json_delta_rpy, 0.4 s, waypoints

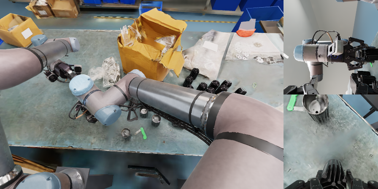R 319 223 68, 0 0 -100, -68 73 0, 48. L 458 347 199, -57 -80 16, -9 -13 -99, 66. Camera 72 -1 750, 50 4 -87, 5 -100 -2

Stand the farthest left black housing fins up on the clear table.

{"right": {"position": {"x": -0.4, "y": 0.2, "z": -5.0}, "rotation": {"roll": -0.1, "pitch": 0.2, "yaw": 0.0}, "grip": 0.10}, "left": {"position": {"x": -0.3, "y": 0.0, "z": -0.2}}}
